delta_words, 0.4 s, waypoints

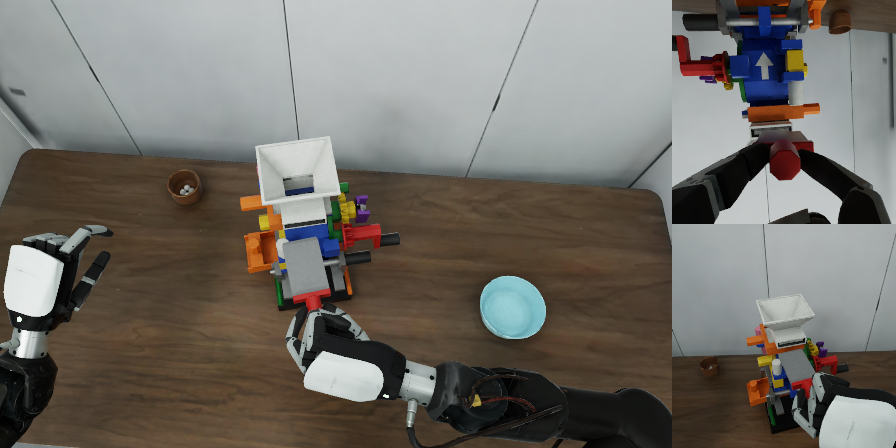R -29 719 221, -27 23 93, -96 -6 -27, 18, tips -2 136 179, -6 172 175, -16 123 108, -30 128 112, -51 130 118. L -350 759 335, 50 59 63, 29 -80 52, 28, tips 46 138 168, 44 184 164, 39 129 100, 54 131 101, 76 130 103. Camera 1005, 0 90 44, 100 0 0

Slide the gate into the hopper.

R right 6 down 1 away 5 cw 2 tipright 1 close 18i500500500m500500500 L right 0 open 6t500501500i500499500
